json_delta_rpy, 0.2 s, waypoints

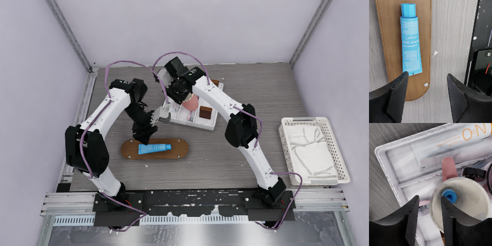R 432 58 125, 38 36 -85, 84 -53 14, 27. L 225 177 148, -28 -44 -86, -95 0 31, 52. Camera -174 14 960, 50 2 -87, -1 -100 -3

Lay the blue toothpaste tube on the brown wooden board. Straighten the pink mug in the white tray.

{"right": {"position": {"x": 2.8, "y": -4.4, "z": -18.1}, "rotation": {"roll": -2.1, "pitch": 0.6, "yaw": 0.0}}, "left": {"grip": 0.59}}
